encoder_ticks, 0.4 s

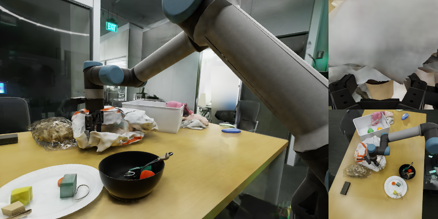R joints -180 -44 69 -113 -92 -40, 757 132 55, -2 -4 -100, 64 -77 1, 62. Camera 103 481 271, 62 -77 -13, -77 -63 7
5,1549,2827,757,1001,1598,62

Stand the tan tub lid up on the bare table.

5,1558,2834,755,1000,1598,62
